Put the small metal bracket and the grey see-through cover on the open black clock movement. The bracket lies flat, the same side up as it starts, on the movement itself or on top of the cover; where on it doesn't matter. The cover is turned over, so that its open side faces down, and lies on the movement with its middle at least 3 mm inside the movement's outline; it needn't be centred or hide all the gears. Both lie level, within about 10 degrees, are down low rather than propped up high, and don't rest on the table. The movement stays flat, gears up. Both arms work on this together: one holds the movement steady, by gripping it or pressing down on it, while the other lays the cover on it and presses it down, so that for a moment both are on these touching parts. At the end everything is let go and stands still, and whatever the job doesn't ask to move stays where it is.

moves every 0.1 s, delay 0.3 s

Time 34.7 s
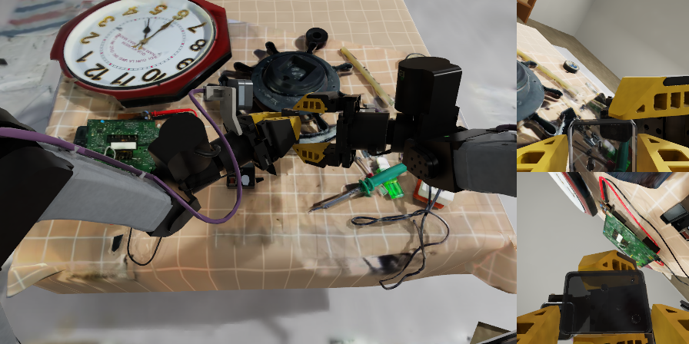C560 R512601329410530531503576435055 L511600333583498556544440433042

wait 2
R507502502 L492496496
R514504505 L482493493
R518507504503499493500 L476493493498504504495
R519508502507497486500 L476486496497509506495
R510508495509496481500 L479486498495514508492
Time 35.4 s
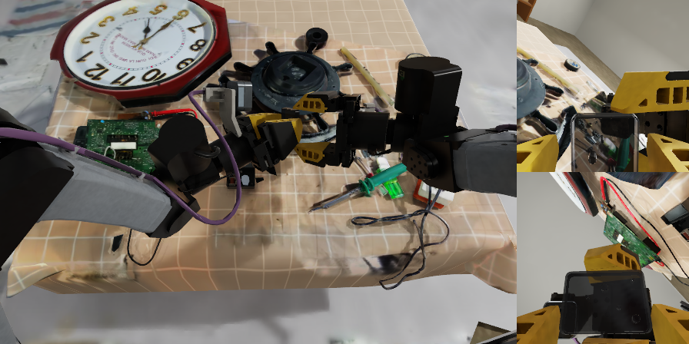C560 R512602330410530531503576436055 L510602332583500556545439434053

R501505490512496479500 L483495494493517511492
R496503486513496477500 L488505492491519512492
R491498484514496476500 L491506492491519512493
R489497486515496476500 L493502493492519511492
R491496489515497476500 L493499493493518510493
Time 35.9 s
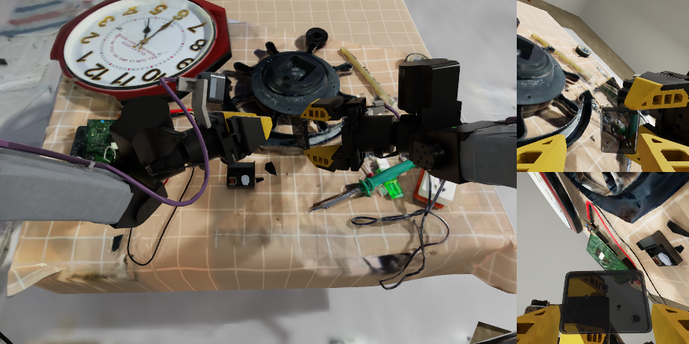C560 R517607330415541532515579440055 L500601333585510552546439436043

R493497491515498476500 L493497493494517509492
R494496492515499475500 L492498493494517508495
R494495492516499475500 L492498492494516508493
R494494493516499475500 L492498493493515507495
R495494494516499476500 L493500492493515507494
